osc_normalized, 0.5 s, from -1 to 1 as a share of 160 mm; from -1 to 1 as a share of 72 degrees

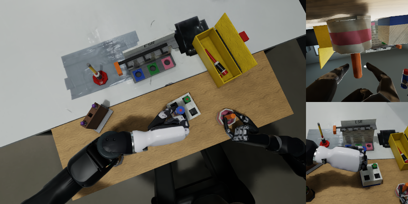R 319 -163 83, 98 21 -1, -21 97 10, 34, tips 4 96 177, 6 148 193, -8 97 125, -27 96 127, -46 99 126. L 383 28 228, 61 -53 -58, -66 -75 -1, 18, tips 37 100 156, 39 144 165, 38 104 105, 57 107 99, 74 111 95. Camera 339 122 841, 15 -5 -99, -30 -95 0

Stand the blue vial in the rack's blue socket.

[-0.050, 0.001, 0.021, -0.113, 0.242, 0.032, 0.15, 0.000, -0.006, 0.002, 0.000, 0.000, 0.000, 0.000, 0.000, 0.000, 0.000, 0.000, 0.000, 0.000, 0.000, 0.000, 0.000, 0.000, 0.000, 0.000, 0.000, 0.000, 1.00, 0.000, 0.000, 0.000, 0.000, 0.000, 0.000, 0.000, 0.000, 0.000, 0.000, 0.000, 0.000, 0.000, 0.000, 0.000]
